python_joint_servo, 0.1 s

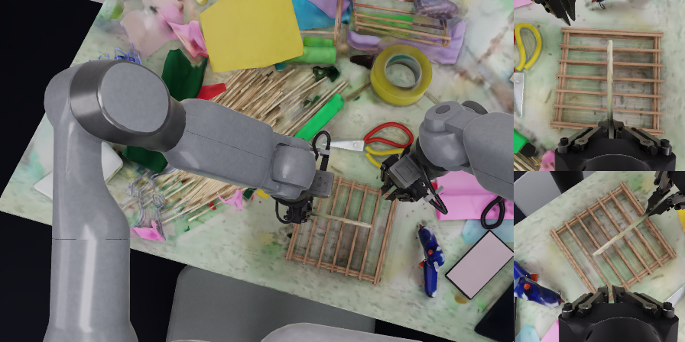R joints 56 62 -127 99 30 9 -39, 406 -173 117, -11 11 -99, 66 75 1, 10. L joints 139 82 -68 -99 -83 27 8, 359 -31 76, -2 -25 -97, -100 6 1, 7. Camera 102 34 1331, 25 4 -97, 15 -99 0
right.servo_j([0.973, 1.083, -2.225, 1.734, 0.527, 0.164, -0.677])
right.gripper.move(0.010)
left.servo_j([2.426, 1.430, -1.191, -1.722, -1.442, 0.470, 0.142])
left.gripper.move(0.007)

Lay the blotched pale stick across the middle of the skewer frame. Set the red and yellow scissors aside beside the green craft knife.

right.servo_j([0.997, 1.087, -2.234, 1.786, 0.483, 0.167, -0.668])
left.servo_j([2.446, 1.451, -1.215, -1.699, -1.431, 0.490, 0.143])
left.gripper.move(0.000)
